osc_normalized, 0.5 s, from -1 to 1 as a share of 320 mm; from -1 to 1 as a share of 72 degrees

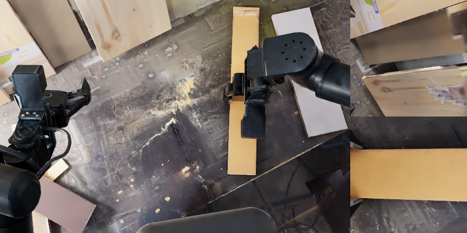R 411 -192 17, 0 0 -100, 21 98 0, 68. L 461 217 219, 80 -14 -58, -18 -98 -1, 107. Camera 149 21 1093, 22 -3 -98, -15 -99 0

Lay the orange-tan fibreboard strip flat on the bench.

[-0.002, -0.002, -0.019, 0.000, 0.000, 0.000, 0.06, 0.000, 0.000, 0.000, 0.000, 0.000, 0.000, -1.00]
